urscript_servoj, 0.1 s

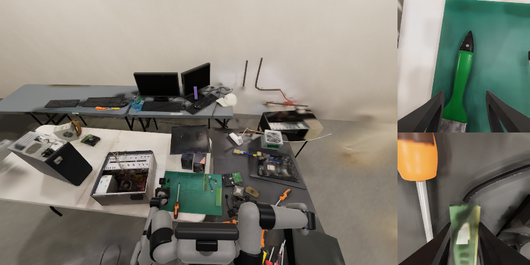R joints -35 67 -84 -109 -25 25 -38, 251 -257 6, -1 -1 -100, 96 29 -1, 29. L joints 30 32 11 -128 29 49 5, 405 284 43, 67 -1 -74, 0 -100 0, 46. Camera -115 14 1223, 68 2 -73, 1 -100 -2
servoj([-0.6118, 1.1763, -1.4666, -1.9105, -0.4318, 0.4447, -0.6651]) # right
rq_move(173) # right
servoj([0.5258, 0.5635, 0.1913, -2.2327, 0.5013, 0.8500, 0.0827]) # left
rq_move(124) # left

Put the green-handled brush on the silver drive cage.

rq_move(203) # right
servoj([0.5026, 0.5276, 0.1823, -2.1663, 0.4716, 0.8086, 0.0770]) # left
rq_move(147) # left
